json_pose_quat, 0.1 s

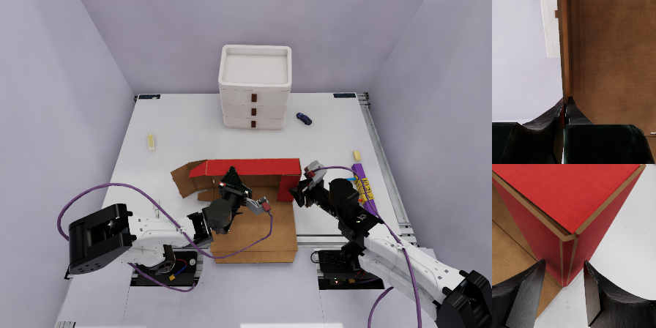R 226 -134 111, 72 61 -33, 64 -77 -3, 41. L 250 74 185, 92 -38 -5, -6 0 -100, 3. Camera -117 27 853, 51 1 -86, 0 -100 -2
{"right": {"position": [0.226, -0.134, 0.111], "rotation": [0.207, -0.771, -0.270, -0.539], "gripper": 0.041}, "left": {"position": [0.250, 0.074, 0.185], "rotation": [0.377, -0.412, 0.598, -0.575], "gripper": 0.003}}

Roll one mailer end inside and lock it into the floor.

{"right": {"position": [0.230, -0.131, 0.111], "rotation": [0.169, -0.799, -0.190, -0.545], "gripper": 0.036}, "left": {"position": [0.248, 0.066, 0.173], "rotation": [0.359, -0.405, 0.620, -0.568], "gripper": 0.000}}
